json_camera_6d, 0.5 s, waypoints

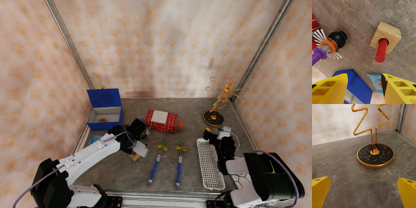R 365 170 819, 16 -52 84, 97 22 -5, 93. L -130 219 739, -5 35 93, -46 82 -34, 46. Camera 823, -1 -69 -72
{"right": {"position": [0.365, 0.170, 0.819], "rotation": [0.162, -0.822, -0.546, 0.974, 0.222, -0.046], "gripper": 0.093}, "left": {"position": [-0.130, 0.219, 0.739], "rotation": [0.889, 0.442, -0.121, -0.456, 0.824, -0.336], "gripper": 0.046}}

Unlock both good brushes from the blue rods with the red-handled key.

{"right": {"position": [0.365, 0.169, 0.819], "rotation": [0.162, -0.821, -0.547, 0.974, 0.223, -0.047], "gripper": 0.093}, "left": {"position": [-0.116, 0.234, 0.721], "rotation": [0.749, 0.645, -0.154, -0.658, 0.694, -0.293], "gripper": 0.045}}
